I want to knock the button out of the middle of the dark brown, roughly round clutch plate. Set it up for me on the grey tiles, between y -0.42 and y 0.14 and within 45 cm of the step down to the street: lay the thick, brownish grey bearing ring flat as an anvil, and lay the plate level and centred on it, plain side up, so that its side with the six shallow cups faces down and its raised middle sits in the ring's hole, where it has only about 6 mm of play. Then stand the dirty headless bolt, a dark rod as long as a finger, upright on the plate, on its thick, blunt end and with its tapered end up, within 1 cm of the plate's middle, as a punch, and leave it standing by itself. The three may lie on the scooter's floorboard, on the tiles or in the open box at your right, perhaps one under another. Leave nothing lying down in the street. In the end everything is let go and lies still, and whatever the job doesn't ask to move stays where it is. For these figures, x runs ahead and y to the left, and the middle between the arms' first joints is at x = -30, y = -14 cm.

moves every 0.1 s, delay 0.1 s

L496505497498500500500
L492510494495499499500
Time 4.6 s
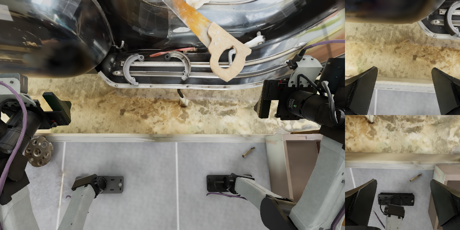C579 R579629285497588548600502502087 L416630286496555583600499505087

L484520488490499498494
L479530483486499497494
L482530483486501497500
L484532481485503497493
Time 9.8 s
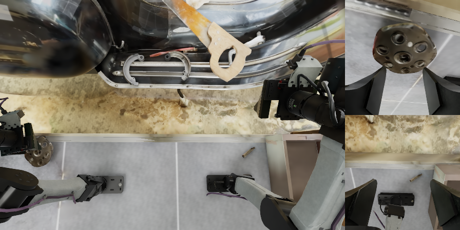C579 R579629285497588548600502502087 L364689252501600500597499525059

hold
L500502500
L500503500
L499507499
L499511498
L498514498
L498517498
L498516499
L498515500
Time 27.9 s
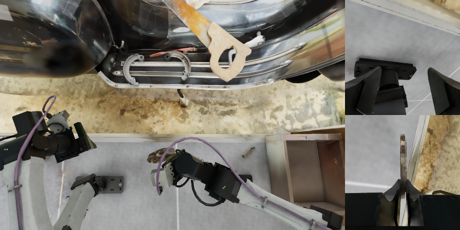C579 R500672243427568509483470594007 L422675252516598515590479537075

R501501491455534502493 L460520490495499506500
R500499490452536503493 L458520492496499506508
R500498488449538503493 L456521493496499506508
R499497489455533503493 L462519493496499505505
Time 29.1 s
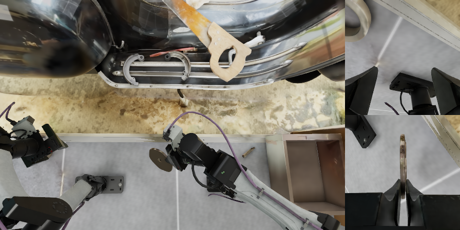C579 R500672243427567508553550568007 L389685251502599515584490553086

R507516484474500506493 L454514496498496507500
R508516481471500508493 L453515496497496507500
R508511478469499510493 L456514496497496507500
R508505475469499512493 L458513496497496506500
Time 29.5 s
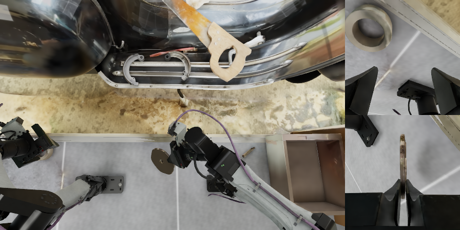C579 R503678243423564499554565554007 L377687251497599516581493558086

R509501474468498513493 L464512495497497506500
R510498473468498514493 L468511494497498505500
R512498472467497515493 L475510494497499504500
R513499471468497515493 L479510494497499503500
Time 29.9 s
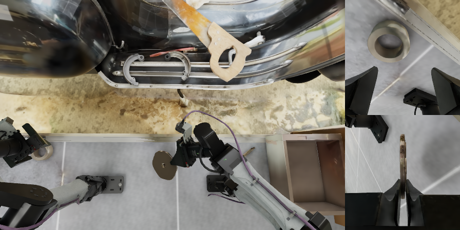C579 R506679240417555490548579538007 L370689251493598516579495561086

R510497473474496512493 L484509494497500502500
R508497475478495511493 L486509494496500502500
R506497478481495510493 L487509494496500502500
R508501480481496508493 L488509493496500502500
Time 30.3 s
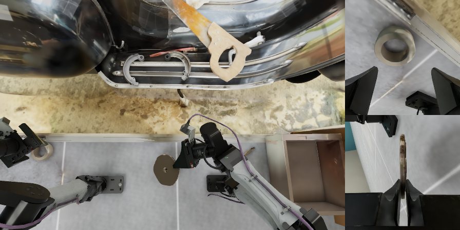C579 R508681237412545484541588524007 L367689252492598516578496562086

R509502480482496507493 L488509493496500502500
R507499481484496506493 L489508493496500501500
R507500482485496506493 L490508493496500501500
R507501482486496505493 L490508493496500501500
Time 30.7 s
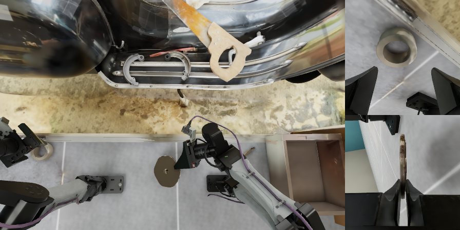C579 R509683236410540481537591518007 L366689252491598516578497562086

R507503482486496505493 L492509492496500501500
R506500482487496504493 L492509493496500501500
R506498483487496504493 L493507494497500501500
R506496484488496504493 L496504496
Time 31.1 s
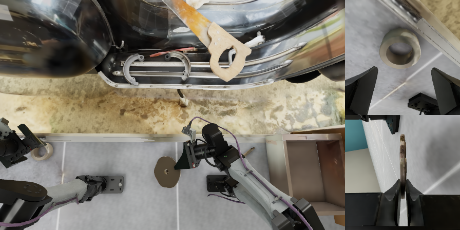C579 R509684235410538481536592516007 L365690251491599514578498563086

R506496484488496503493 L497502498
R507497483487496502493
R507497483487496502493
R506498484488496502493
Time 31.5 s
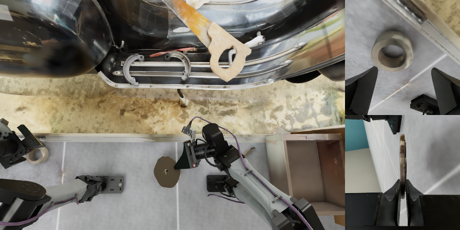C579 R509684235409537480534593516007 L364691250490599513578500562086

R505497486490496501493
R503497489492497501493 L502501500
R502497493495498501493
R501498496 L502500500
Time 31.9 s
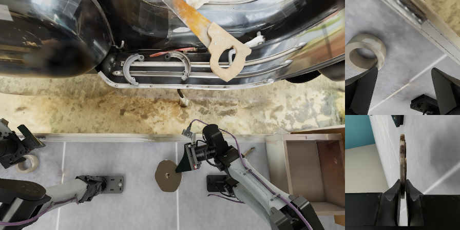C579 R510684232409534475532594509007 L364691250490599513578500562086

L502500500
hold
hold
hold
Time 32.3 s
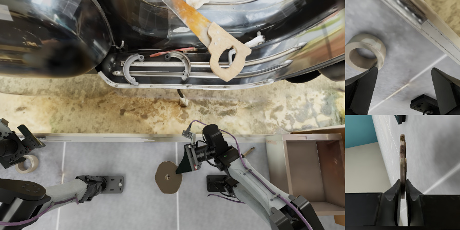C579 R510683231409532473532595507007 L364691250490599513578500562086

hold
L497498496
L492496492500499499500
L482492484500497500500
L475488481
L477487481500498499500
L485492482
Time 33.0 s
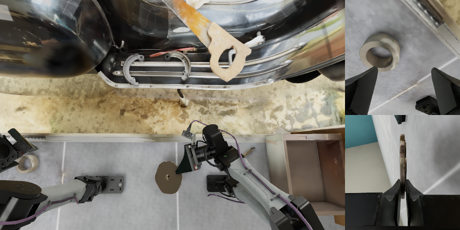C579 R510683231409533473532595507007 L356689246486598513575502566086

L492497485499501496500
L497501487499501496500
L497500491500501496500
L497499493501501497500
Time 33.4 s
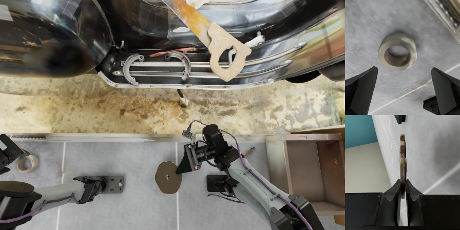C579 R510683231409533473532595507007 L351689240486598512574502568086

L498498495
L501500497
L501502498501501497500
L500504499
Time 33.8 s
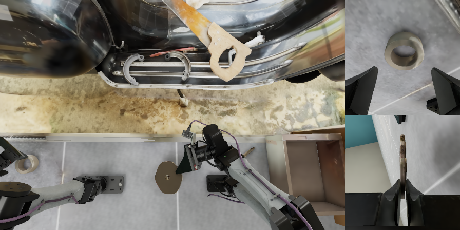C579 R510683231409533473532595507007 L349690238486598511573502568086

L500504499
hold
L500499502
L500499503
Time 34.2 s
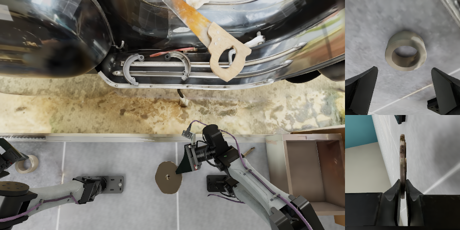C579 R510683231409533473532595507007 L349691237488599511573502568086

L500499503
L500499503
L500499503
L501499502
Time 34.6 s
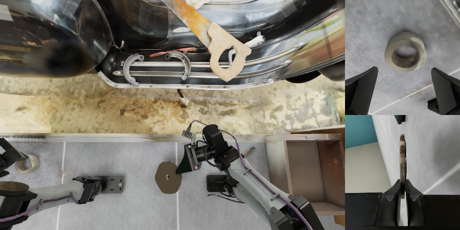C579 R510683231409533473532595507007 L349691237488599512574501568086

hold
hold
hold
hold
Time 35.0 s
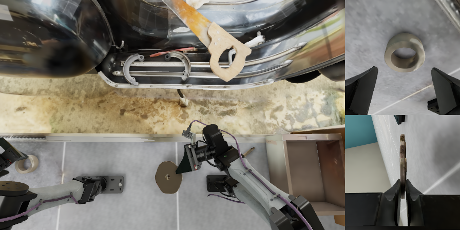C579 R510683231409533473532594507007 L349691238488599513574500568086

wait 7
L500501499
L500503499
L500507499
L501511499
L501516498
L501521498
L501524498
